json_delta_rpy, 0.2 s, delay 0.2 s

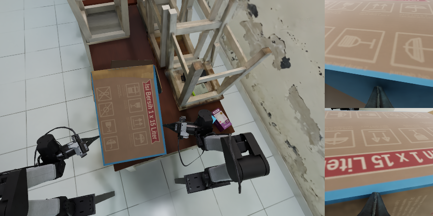R 268 -152 289, 32 93 -17, 88 -22 43, 0. L 269 166 275, 36 -91 -20, -89 -27 -38, 0. Camera 46 -36 1065, 37 -14 -92, -18 -98 7

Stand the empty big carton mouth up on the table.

{"right": {"position": {"x": 17.0, "y": -4.2, "z": -8.1}, "rotation": {"roll": 1.0, "pitch": 5.9, "yaw": -4.1}}, "left": {"position": {"x": 17.7, "y": 3.7, "z": -5.7}, "rotation": {"roll": -1.5, "pitch": 5.6, "yaw": 4.2}}}
